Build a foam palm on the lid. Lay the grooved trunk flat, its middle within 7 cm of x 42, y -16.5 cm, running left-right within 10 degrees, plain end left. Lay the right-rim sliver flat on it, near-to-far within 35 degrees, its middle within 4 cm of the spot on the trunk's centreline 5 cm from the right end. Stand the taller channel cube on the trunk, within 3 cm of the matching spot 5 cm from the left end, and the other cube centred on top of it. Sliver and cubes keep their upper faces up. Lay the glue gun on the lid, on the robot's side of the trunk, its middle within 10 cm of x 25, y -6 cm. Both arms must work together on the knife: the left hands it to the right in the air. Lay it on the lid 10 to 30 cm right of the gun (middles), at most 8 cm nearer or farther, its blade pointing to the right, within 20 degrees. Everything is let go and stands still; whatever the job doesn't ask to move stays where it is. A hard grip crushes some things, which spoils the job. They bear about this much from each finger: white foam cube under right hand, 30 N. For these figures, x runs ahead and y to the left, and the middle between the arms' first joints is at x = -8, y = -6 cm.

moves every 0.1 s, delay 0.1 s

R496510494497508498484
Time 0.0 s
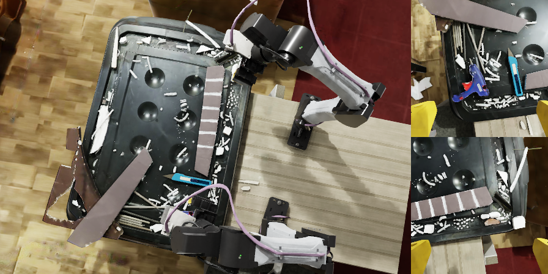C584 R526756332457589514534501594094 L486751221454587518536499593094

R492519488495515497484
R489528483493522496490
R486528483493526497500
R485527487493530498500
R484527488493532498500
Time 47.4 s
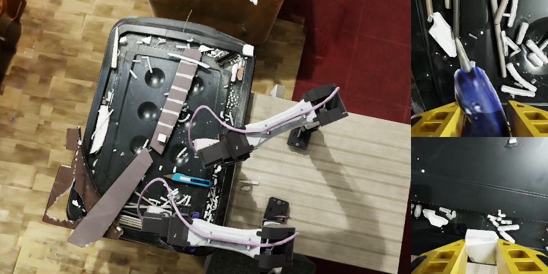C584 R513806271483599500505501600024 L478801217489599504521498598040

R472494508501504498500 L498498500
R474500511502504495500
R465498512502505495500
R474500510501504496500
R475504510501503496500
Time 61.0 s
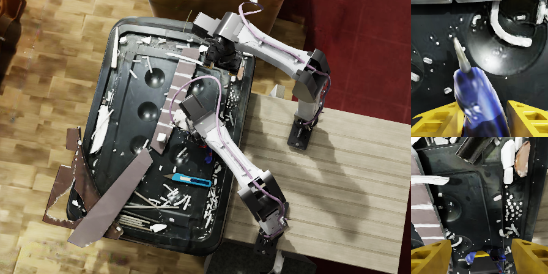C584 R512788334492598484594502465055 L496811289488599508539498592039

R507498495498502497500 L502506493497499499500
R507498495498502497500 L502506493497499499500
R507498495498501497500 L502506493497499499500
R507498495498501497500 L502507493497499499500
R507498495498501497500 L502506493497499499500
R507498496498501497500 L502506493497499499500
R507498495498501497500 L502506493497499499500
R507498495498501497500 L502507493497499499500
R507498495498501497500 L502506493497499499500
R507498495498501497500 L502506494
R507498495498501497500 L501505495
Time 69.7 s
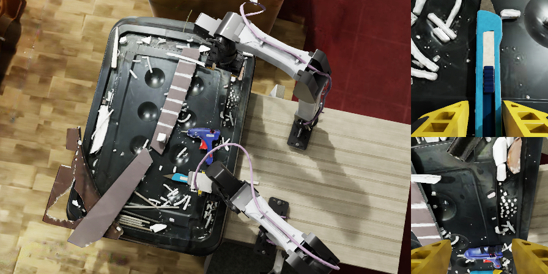C584 R514788332494598482593499464055 L496814245443582511519500598027

L505508500499502496485
L505508500499502496491
L506508501499502496491
L506498501499502496491
L506488500499502496490
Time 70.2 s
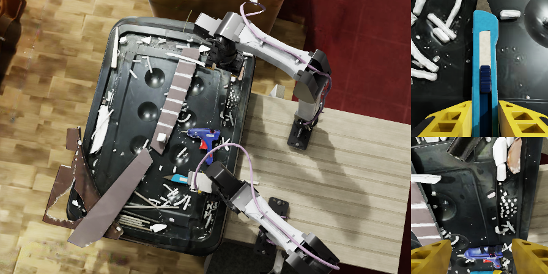C584 R514788332494598482593499464055 L496814245443582511519500598023

L506475500499502496490
L504461502500502497490
L501467504
L503481503501502497490
L506497500499501496490
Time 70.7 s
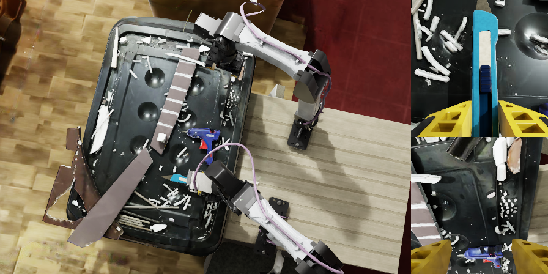C584 R514788332494598482593499464055 L496804245443582511519500598023

L505501501499502496490
L502498504
L501497505
L501497505
L501497505
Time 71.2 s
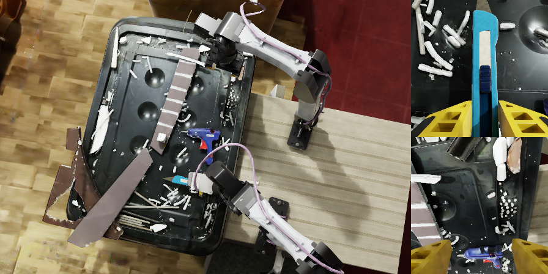C584 R514788332494598482593499464055 L498805244445583509520502598023

L500497505
L500497506
L500497506
L500497506
L500497505
L500497505
L500496505
L500496505
L500496505
L499496505
L499496505
L499496505
L499496505
L499496505
L499496505
L500498503
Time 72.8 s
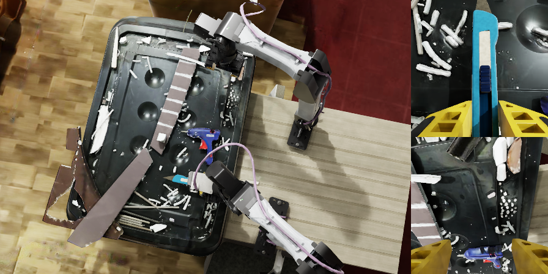C584 R514788332494598482593499464055 L498804244446584511520501598023

hold
hold
hold
L500496504500508500490
L500491507500516500490
L499487510500523500490
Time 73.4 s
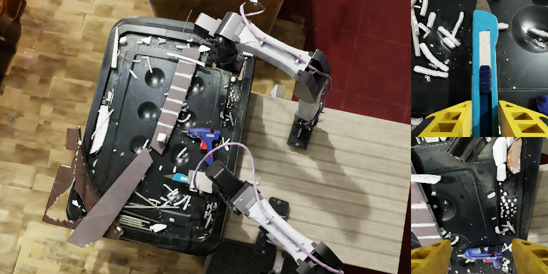C584 R514788332494598482593499464055 L498804245447584513524501597023

L499483512501526501490
L500482515501529501490
L501483515501530501490
L502485516501531501490
L502486517501531501490
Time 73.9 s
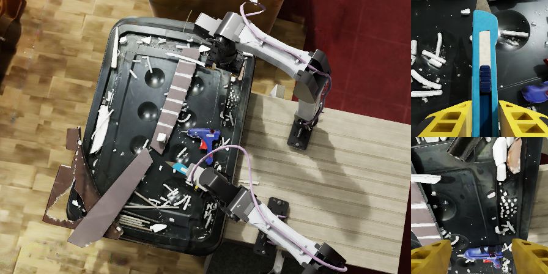C584 R514788332494598482593499464055 L496799248454584528551500586023

L503488519501532500490
L503490520500532500490
L504492520501531500490
L504492520501531500490
L504493519501531500490
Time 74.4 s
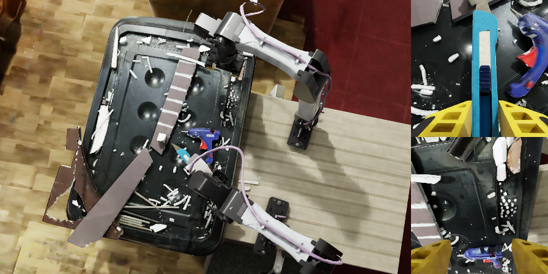C584 R514788332494598482593499464055 L495795254466584542578500563023

L504493520502531500490
R496497489 L505494520502531500490
R493494477 L506495520502531499490
R490491466 L506495519502530499490
R488489456 L506496517502528499490
